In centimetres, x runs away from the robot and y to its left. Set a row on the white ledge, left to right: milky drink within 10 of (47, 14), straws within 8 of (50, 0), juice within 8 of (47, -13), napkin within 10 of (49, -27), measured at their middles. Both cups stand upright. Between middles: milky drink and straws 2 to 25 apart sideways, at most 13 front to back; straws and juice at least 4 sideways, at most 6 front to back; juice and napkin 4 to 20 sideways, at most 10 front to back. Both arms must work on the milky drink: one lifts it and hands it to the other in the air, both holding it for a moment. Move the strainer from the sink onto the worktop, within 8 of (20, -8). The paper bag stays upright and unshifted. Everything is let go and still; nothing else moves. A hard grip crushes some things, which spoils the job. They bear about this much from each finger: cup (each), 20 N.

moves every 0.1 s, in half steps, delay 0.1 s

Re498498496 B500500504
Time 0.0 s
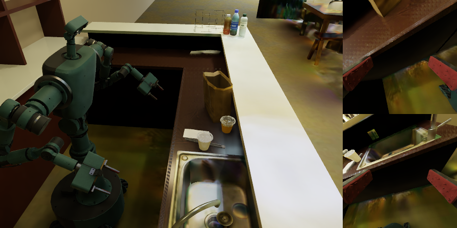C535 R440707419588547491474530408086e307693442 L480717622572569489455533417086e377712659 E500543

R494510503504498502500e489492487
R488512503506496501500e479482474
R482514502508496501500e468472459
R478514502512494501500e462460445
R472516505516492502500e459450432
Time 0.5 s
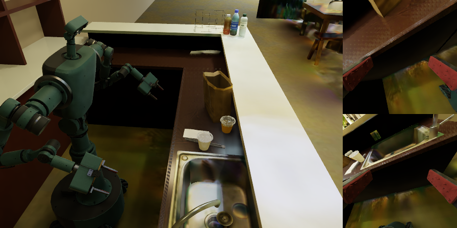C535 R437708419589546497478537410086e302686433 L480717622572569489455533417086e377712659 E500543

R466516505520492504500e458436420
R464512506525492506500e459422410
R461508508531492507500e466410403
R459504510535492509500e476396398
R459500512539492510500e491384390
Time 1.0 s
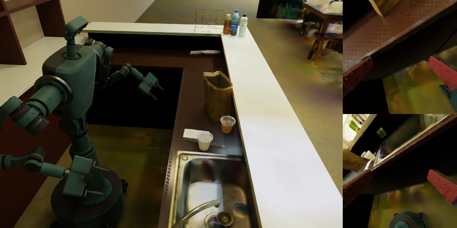C535 R428708421587547517483560422086e294665409 L480717622572569489455533417086e377712659 E500543

R461494512543494512500e509376387
R465490512546496518500e529374387
R469486513550496519500e551376388
R477482514552500521500e574380392
R488482517553502525500e596392398
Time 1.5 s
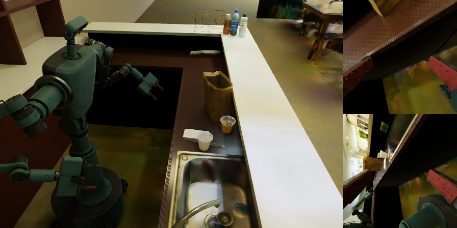C535 R421703425580544541475586456086e305634379 L480717622572569489455533417086e377712659 E500543

R500480518565508532500e625400399
R508486517561508530500e638420412
R518492520557510530500e647444427
R524500522558514534500e655466438
R528508523558516534500e656488452
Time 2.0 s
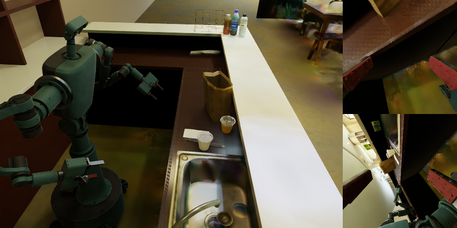C535 R426696430575535556449584516086e339616358 L480717622572569489455533417086e377712659 E500543

R531516525556518535500e655510464
R531524525552520535500e646528477
R527532527550522533500e638546488
R523540528547522531500e625558500
R519546528543520532500e609566509
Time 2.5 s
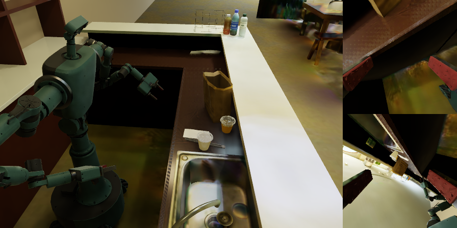C535 R435702436577529556437545563086e376623352 L480717622572569489455533417086e377712659 E500543

R515542527539520528500e592564515
R509542525533520525500e578568518
R504542522528518523500e562562520
R500536520524516520500e548556519
R498530518518512514500e536546517
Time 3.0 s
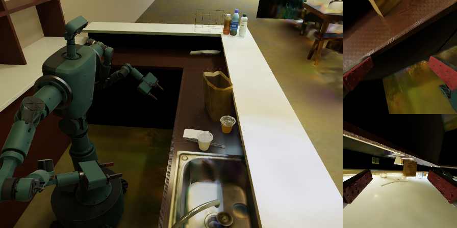C535 R439712442581530550446509584086e396638356 L480717622572569489455533417086e377712659 E500543

R495524513513508513500e523532514
R495514509507504507500e513516507
R496508504e504506502
R496506500
R498504500
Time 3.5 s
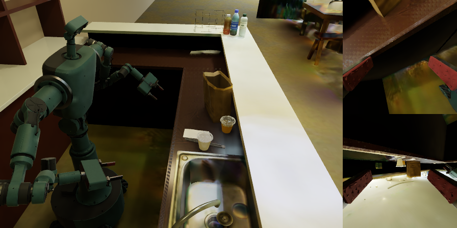C535 R439715444582531548449500586086e402645358 L480717622572569489455533417086e378712659 E500543

R498504500
R496504500
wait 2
B505502501
B509504503
B514506504
B516507504
B517508505
B517508505
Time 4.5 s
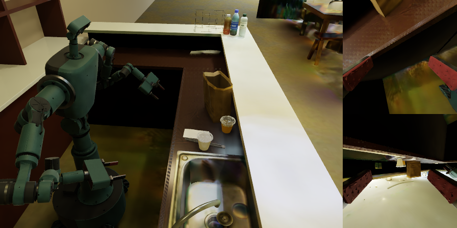C535 R443715446582531549449500586086e406645360 L483717624572569489456533417086e380712660 E500543

B517508505
B517508505
B517508505
B517508504
B517508505
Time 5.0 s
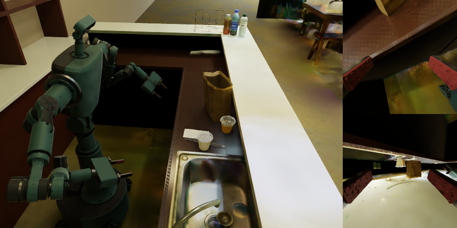C535 R451715449581531550448500585086e415645362 L488717628572569490457533416086e385712663 E500543

B517508505
B517508505
B517508505
B517508505
B517508504
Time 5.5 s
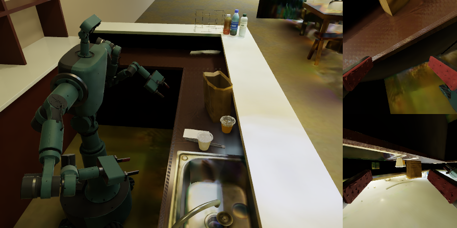C535 R457715452581531551447500585086e422645365 L492717631572569491458533415086e389712665 E500543

B517507504
B517507505
B517507505
B517508505
B517508505
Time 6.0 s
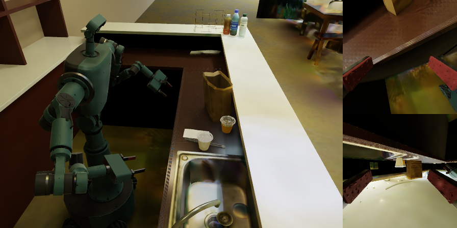C535 R464715455580531552446500584086e429645368 L497717634572569492459533415086e393712667 E500543

B517508505
B517508505
B517508505
B517508505
B517508505
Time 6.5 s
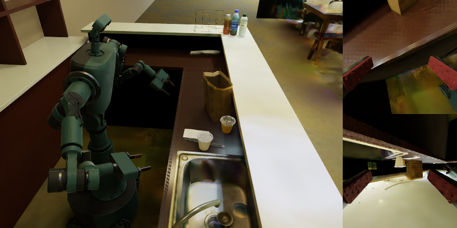C535 R470715458579531553445500583086e437645370 L501717638572569493460533415086e397712670 E500543

B517508505
B518508505
B518508504
B518508504
B517508505
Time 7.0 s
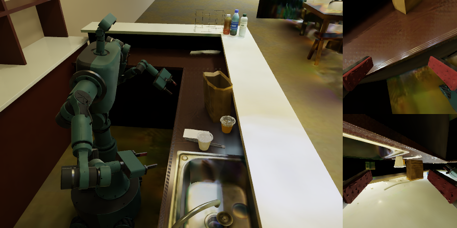C535 R477715462579531553444500583086e445645373 L506717642572569494461533414086e401712672 E500543

B517508505
B517508505
B517508505
B517508505
B517508505
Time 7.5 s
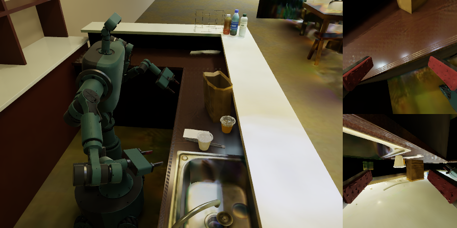C535 R485715465578531554443500582086e454645377 L511717646573569495462533414086e406712675 E500543

B517508505
B517508504
B517507504
B517507505
B517507505
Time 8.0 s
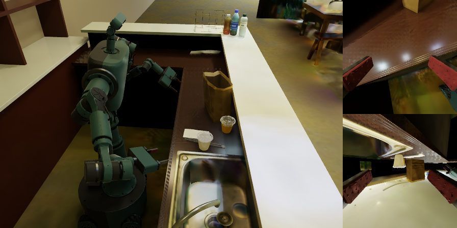C535 R490715469577531555442500581086e460645380 L515717649573569495463533413086e410712677 E500543

B517508505
B517508505
B517508505
B517508505
B517508505
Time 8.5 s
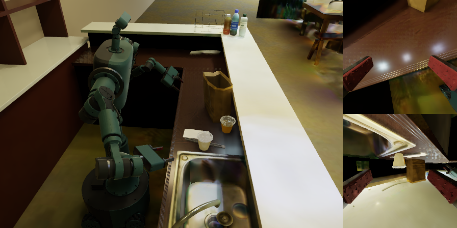C535 R497715472577531556441500581086e468645383 L519717653573569496464533413086e414712680 E500543

B517508505
B518508505
B518508505
B518508504
B517508504
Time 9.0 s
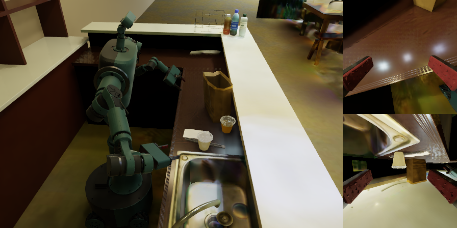C535 R504715476576531557440500580086e476645386 L524717657573569497465533412086e418712683 E500543

B517508505
B517508505
B517508505
B517508505
B517508505
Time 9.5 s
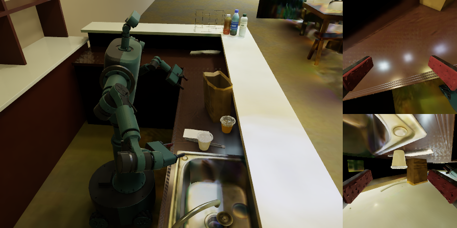C535 R510715480575531558439500579086e483645390 L528717661573569498466533412086e422712686 E500543

B517507505
B517507504
B517507504
B517508505
B517508505
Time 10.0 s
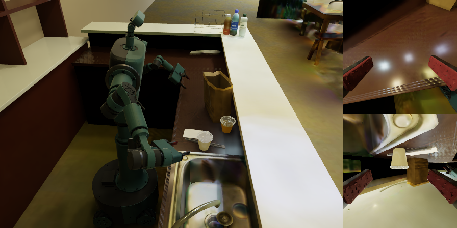C535 R516715483575531559438500578086e491645393 L533717665573569499467533412086e426712688 E500543

B517508505
B517508505
B517508505
B518508505
B518508505
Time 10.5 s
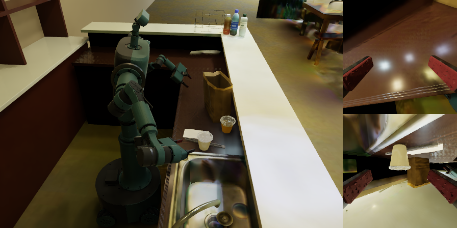C535 R523715488574531560437500578086e498645397 L537717670573569500469533411086e429712691 E500543

B513506503
B508504502
hold
hold
hold
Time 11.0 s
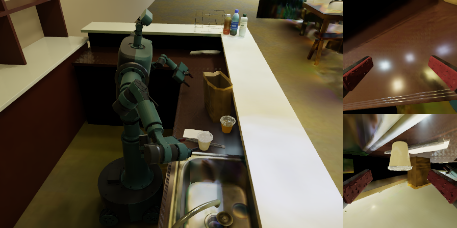C535 R526715490574531560437500577086e503647401 L539717672573569500469533411086e432712693 E500543

hold
R508504508500502500500
R517506517500504500500
R534516536502512498500
R549524553502518498500
R559526559504516498500
R565526560504512498500
